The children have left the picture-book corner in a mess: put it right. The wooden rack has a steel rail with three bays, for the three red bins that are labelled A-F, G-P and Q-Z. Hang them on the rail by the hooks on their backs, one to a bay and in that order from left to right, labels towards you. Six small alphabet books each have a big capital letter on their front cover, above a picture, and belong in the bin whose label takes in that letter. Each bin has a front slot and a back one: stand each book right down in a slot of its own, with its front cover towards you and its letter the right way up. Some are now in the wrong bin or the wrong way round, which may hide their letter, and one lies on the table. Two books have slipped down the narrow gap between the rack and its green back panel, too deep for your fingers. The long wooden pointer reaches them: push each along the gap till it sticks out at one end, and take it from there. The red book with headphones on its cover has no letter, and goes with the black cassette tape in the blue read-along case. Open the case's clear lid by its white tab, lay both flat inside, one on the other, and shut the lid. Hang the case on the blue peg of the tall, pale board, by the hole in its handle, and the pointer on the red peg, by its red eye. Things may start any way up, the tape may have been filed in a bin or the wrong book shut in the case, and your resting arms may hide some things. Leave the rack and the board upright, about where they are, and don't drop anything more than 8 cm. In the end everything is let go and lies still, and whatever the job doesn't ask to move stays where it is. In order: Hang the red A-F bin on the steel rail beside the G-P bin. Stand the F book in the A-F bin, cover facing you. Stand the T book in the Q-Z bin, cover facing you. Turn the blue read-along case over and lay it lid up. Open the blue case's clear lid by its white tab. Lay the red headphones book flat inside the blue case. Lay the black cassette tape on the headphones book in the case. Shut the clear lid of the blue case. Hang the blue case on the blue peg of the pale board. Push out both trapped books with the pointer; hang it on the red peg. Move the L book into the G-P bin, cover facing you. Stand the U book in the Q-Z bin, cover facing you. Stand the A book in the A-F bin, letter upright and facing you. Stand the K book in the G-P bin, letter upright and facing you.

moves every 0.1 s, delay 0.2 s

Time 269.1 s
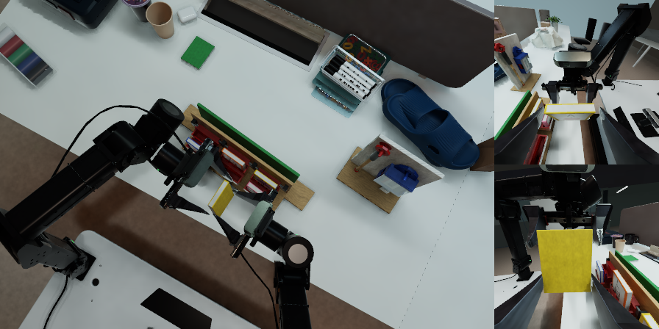C578 R491729274416493553552512584063 L492719275579532447448487415083

L501498500501499499480
L500498500500499500488
L501498500500499500488
L500498500500500500488
L500498500
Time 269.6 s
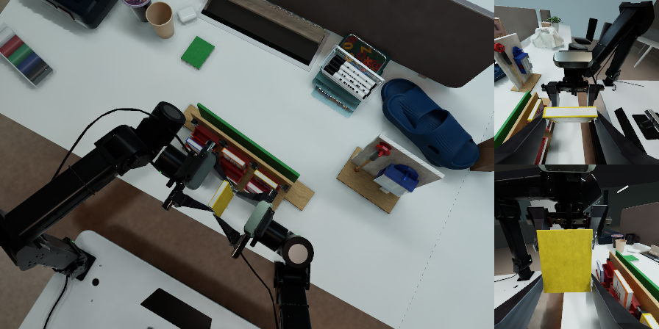C578 R491729274415493553552513585063 L492719275579532448449488415063

L500498500
hold
hold
R500501501500501500520
R499501501501500500520
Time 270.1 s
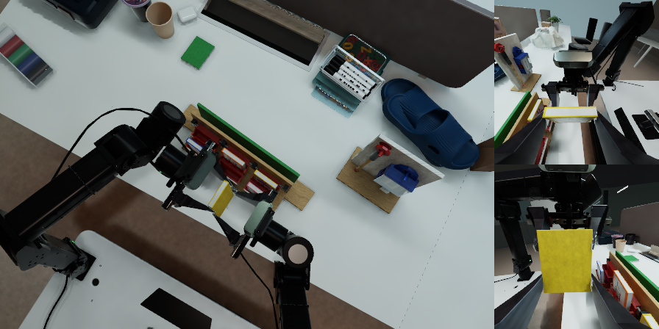C578 R491729274415493553552512585063 L492719275579532448449488415063

R505502496501499499515
R511502490
R515503485 L499495504500495500490
R516501484 L497491509500490500490
R511500486 L495488518500484501490
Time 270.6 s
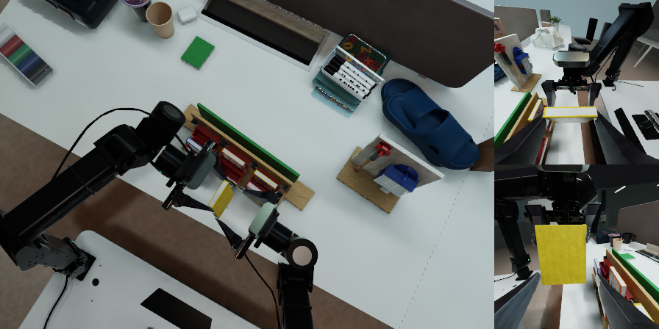C578 R496730273417494555554512583082 L492719275579532449450487414063

R507499489 L495489524500480502490
R501499492 L494493527499478503490
R499499495 L494495528499477503490
R497500496 L493498528499477502490
R497499496 L493500529499477502490
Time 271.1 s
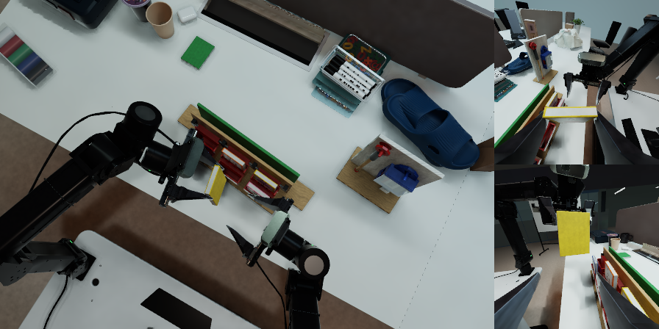C578 R500731270416493555554511584082 L489715284590535473477485404063

R498500496 L493502530499477502490
R498500496 L493503530500476502490
R497500496 L492505530500476502490
R497500496 L491506530500476502490
R497500496 L492508529500476502490
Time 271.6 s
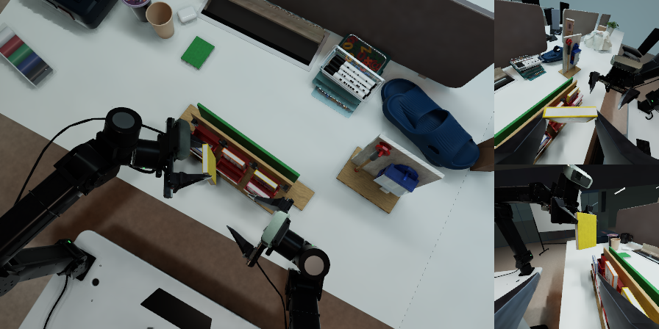C578 R500730270416493555554511584082 L485716296592539505513483402063

R497499497 L492509529500476502490
R497499497 L492510528500477502490
R498499497 L491512528500476502490
R498499497 L491515527501476501490
R498499498 L492517526501476501490
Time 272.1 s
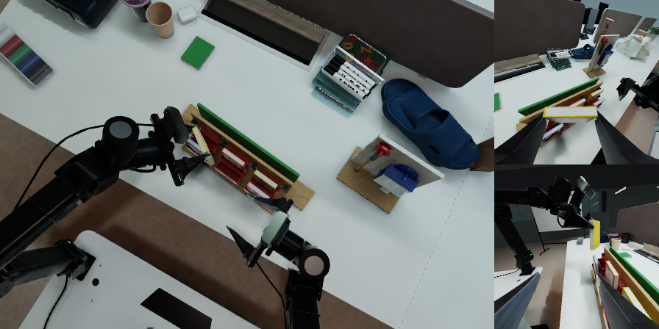C578 R499731270416493554553511584082 L481723308582545535547483413063

R498500498 L492520524501477501490
R498500498 L493520521501479501490
R498500498 L495517516501485501490
R498500498 L497512512501488500490
R498500498 L498511509502491499490
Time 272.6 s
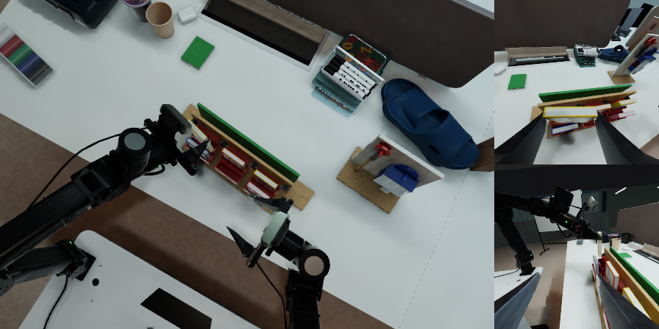C578 R499730269416493554553511584082 L478732316567549556570485430063

R499500498 L498511508502492500490
L499509507502493500490
L499504506502494499490
L499504505501495499490
L499505504501496500490
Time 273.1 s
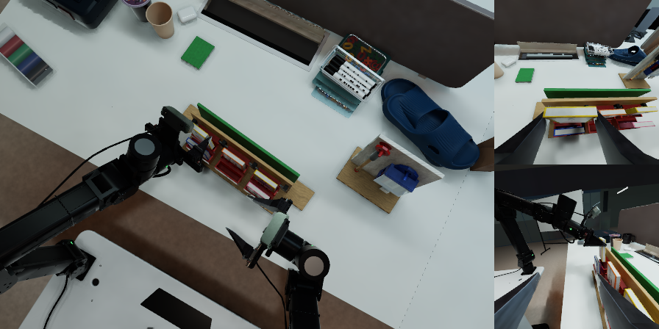C578 R499730269415493553552511585082 L477739318560549564578486439063

L499507503501496500490
L499506503502496500490
L499503504502496499490
L499500504502497499490
L500498504
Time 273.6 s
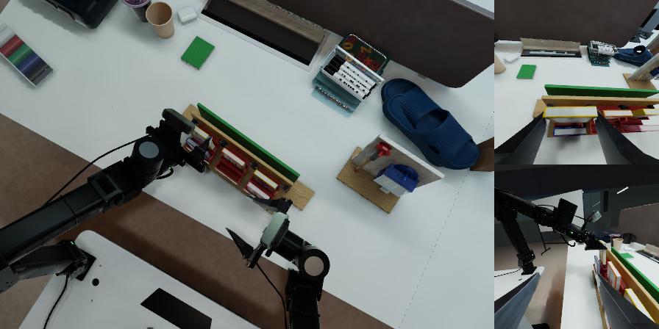C578 R499730269415493553552511585082 L477742318557550566580486442063

L500499503
L499499503
L499498503
L499498503
L499498503
L499498503
L499498503
L499498503
L499499502
hold
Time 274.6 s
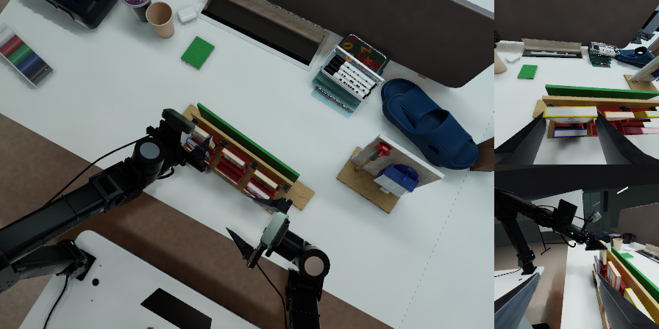C578 R499730269415493553552511585082 L477742319556549567581486442063

hold
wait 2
L502503502
L503507504
L503511504
L501511502
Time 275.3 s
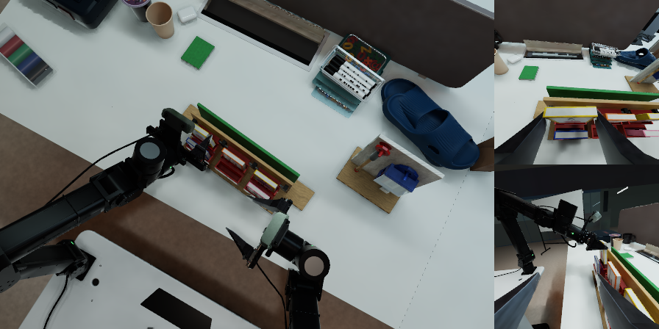C578 R499730269415493553552511585082 L477742320556548567581486443063

L498507503
L496503505
L497504504
L499507501
L500509500502501502490
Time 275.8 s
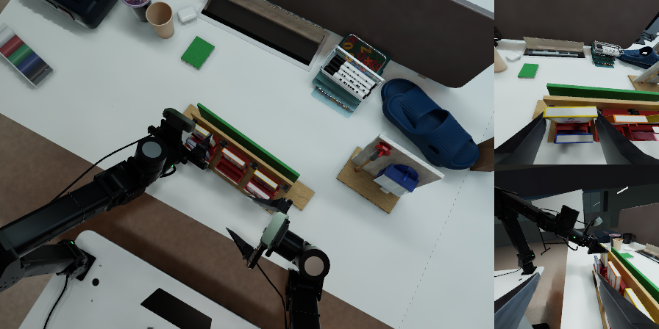C578 R499730269415493553552511585082 L476746321556548567581485443063

L502510499503501503490
L502510499504500505490
L502509498504500506490
L502507498504500505490
L502507498504500505490
